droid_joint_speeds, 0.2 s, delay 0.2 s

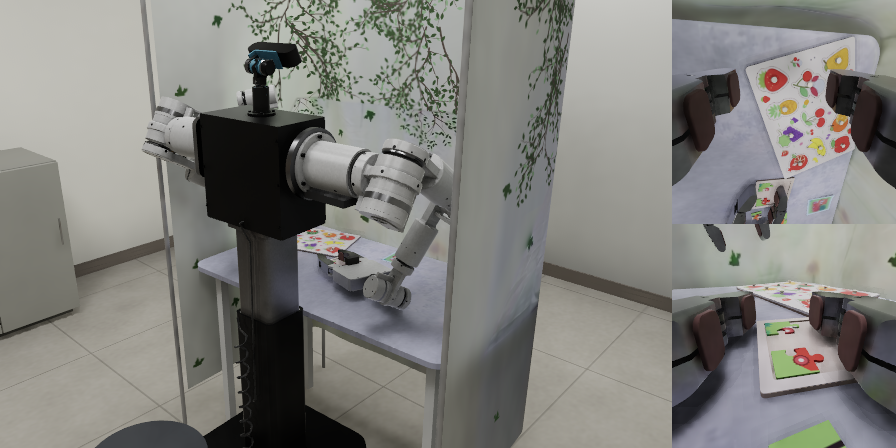R joints -33 92 107 81 113 79 151, 430 139 25, 39 92 -9, 92 -39 -3, 68. L joints 31 108 66 107 -136 135 -49, 442 434 117, 26 0 -97, 96 -3 26, 102. Camera -1083 -1141 869, 72 60 -34, 64 -77 0

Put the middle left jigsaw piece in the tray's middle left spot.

[0.23, 0.02, -0.15, 0.31, 0.11, 0.17, -0.03, 0.33, 0.00, 0.00, 0.00, 0.00, 0.00, 0.00, 0.00, 0.00]
